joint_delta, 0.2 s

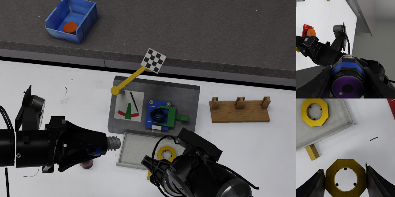R joints 44 100 -62 -10 43 76, 278 -55 77, 24 9 -97, -35 -92 -17, 46. L joints -9 69 -41 -83 55 12, 250 84 271, 38 -87 -33, 9 -32 94, 34. Camera 18 -46 758, 57 10 -81, 18 -98 0

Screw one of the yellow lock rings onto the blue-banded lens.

R473441560655510444454 L502510508476553509466
